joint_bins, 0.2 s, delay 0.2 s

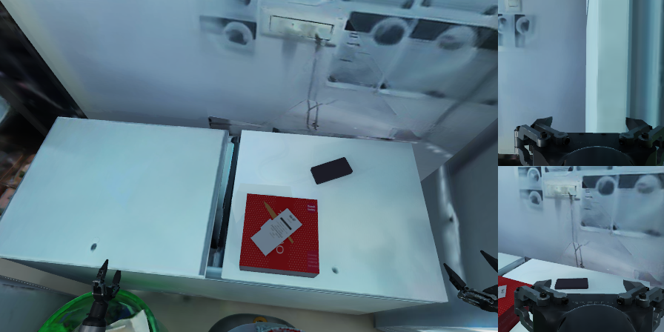R joints -122 53 120 121 65 -35 -54, 306 -450 312, 88 37 -29, 38 -92 -1, 103. L joints 124 -61 -61 -95 54 -24 -43, 256 527 10, 100 1 0, 0 0 -100, 103. Camera 99 47 1011, 50 5 -86, 10 -99 0

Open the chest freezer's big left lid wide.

128 128 128 128 128 128 128 255 128 128 128 128 128 128 128 255
